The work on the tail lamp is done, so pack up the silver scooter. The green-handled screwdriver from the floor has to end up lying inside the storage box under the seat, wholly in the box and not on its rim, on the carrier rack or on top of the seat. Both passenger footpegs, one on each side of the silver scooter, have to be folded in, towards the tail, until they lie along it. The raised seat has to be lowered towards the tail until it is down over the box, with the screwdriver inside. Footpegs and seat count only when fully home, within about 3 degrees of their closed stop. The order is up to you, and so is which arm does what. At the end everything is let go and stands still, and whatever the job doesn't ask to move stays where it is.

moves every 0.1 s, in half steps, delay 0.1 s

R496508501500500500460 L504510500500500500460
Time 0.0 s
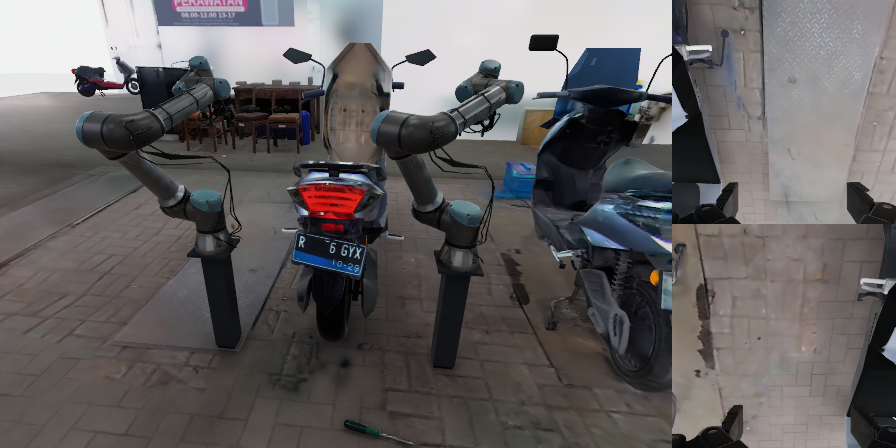C525 R643587652505589545401499512087 L370582688507587549401503510087

R491518504499500503460 L511518500497500499460
R478544509498500505460 L524546501497502497460
R466566511496500506490 L537568502493502494490
R447602519493498509460 L558606505490502491460
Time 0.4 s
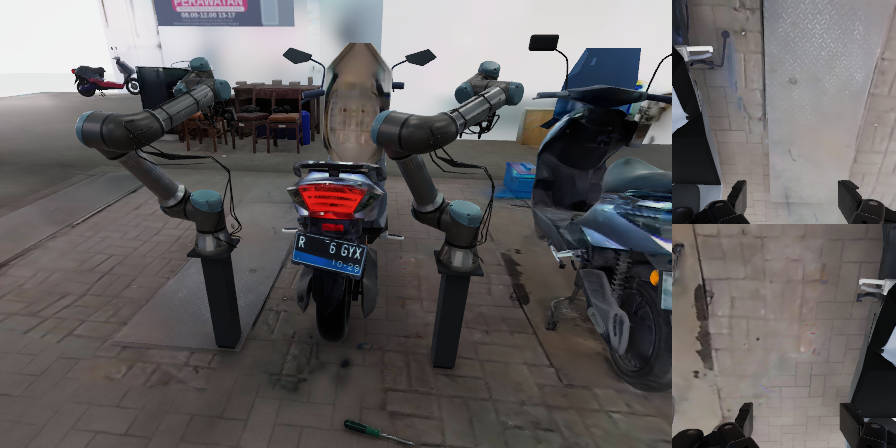C525 R642590653503589545401498512058 L372586688508587548401503510061

R432630525492498512460 L575636505487504490460
R415660529490498517460 L593668506484504487460
R404684534488498520460 L604692506482504486460
R394700535487498520465 L612706507482504486461
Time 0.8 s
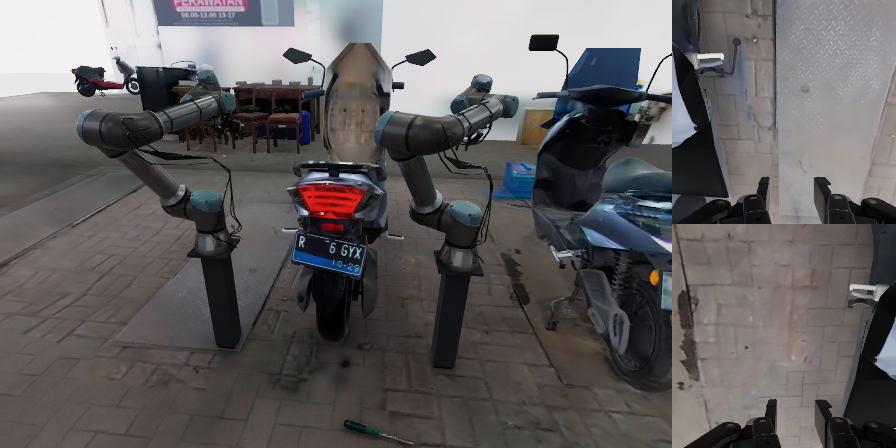C525 R633606656498591542401493511020 L381602689513589543401509511026

R390708537487498520480 L616714506481504484475
R385712537485498521492 L618718505481506484488
R385714537485498521493 L618720505479506485493
R383714535485498521500 L618720505479506485500
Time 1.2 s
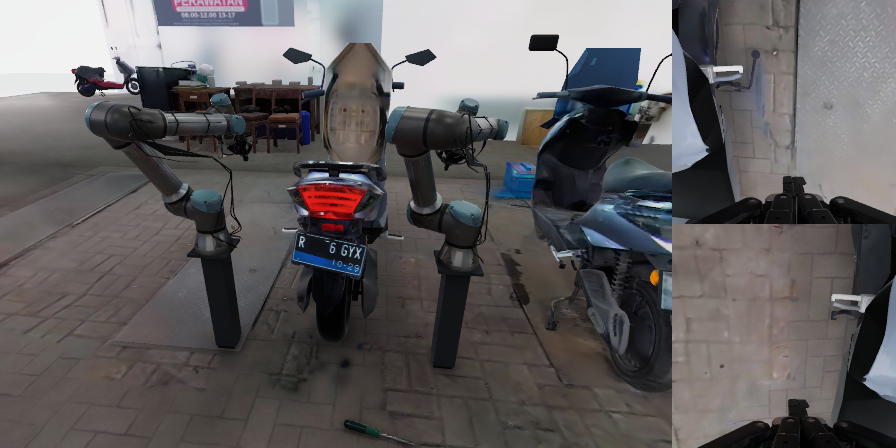C525 R621630661490593536402485511000 L395628690520591536402516512000

R383716535485496523500 L617720503479506485500
R383716535487496522500 L617720503479506485500
R383716535487496522500 L619720502480506482500
R382716534487498522500 L619720502480504482500
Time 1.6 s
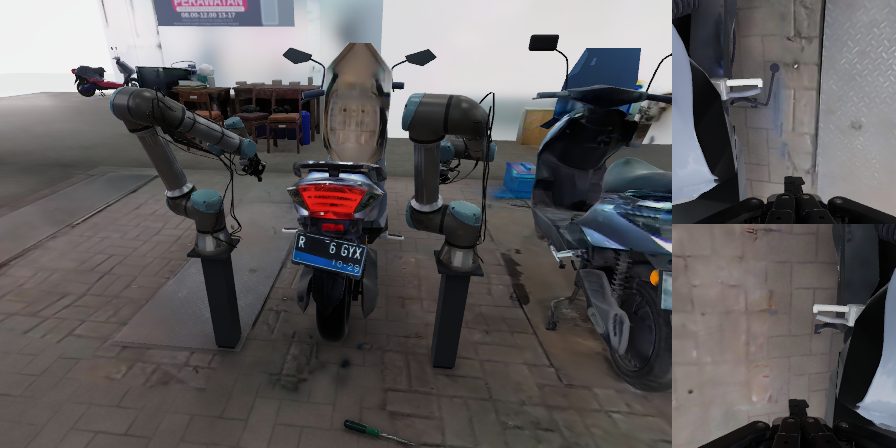C525 R607656666481593531403477510000 L410654691526593527404524513000

R384714533485498521500 L619720502480504482500
R388706531487498520500 L613712503481504484500
R393696529487498520500 L608704502482504486500
R406672524488498518500 L593680502482504488500
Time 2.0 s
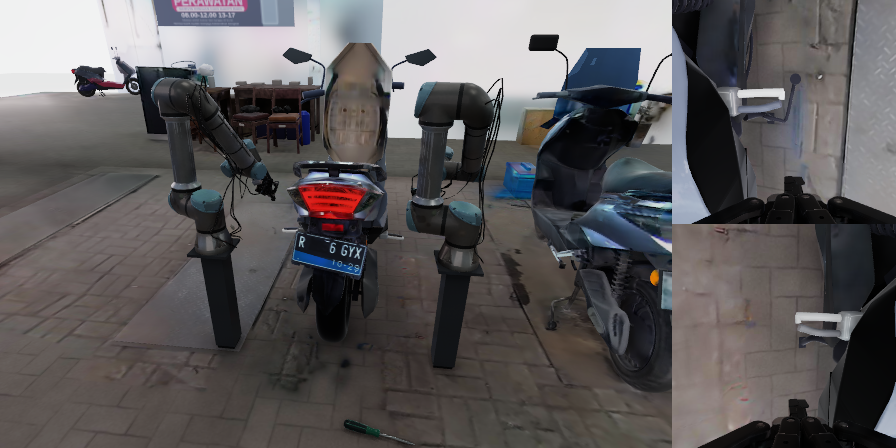C525 R595678670473593526405470511000 L422677692533592520406531512000

R418650521489498515500 L582658502485504489500
R438614516492498512500 L563620501488504492500
R454586514495498509500 L548590501491502493500
R469554510498500505500 L530558499494502496500
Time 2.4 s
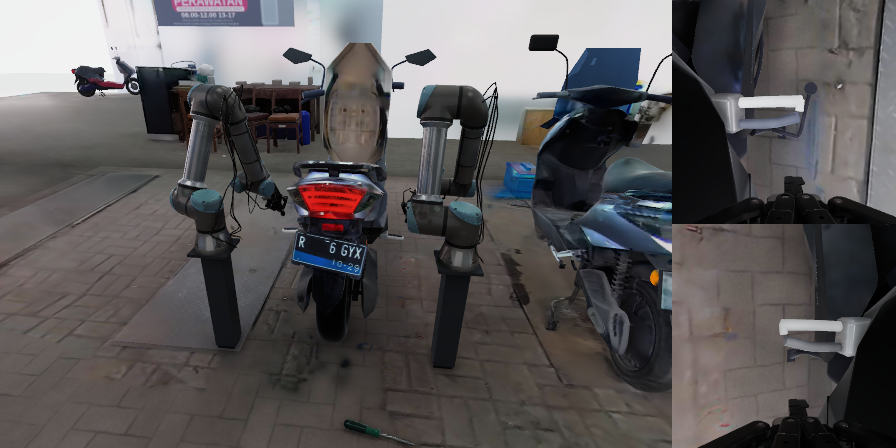C525 R585698673467592521408464512000 L433698693538592513408536512000

R481532507 L519534499
R491516504 L511518500
R494508502 L506508500
R496504501 L504504500
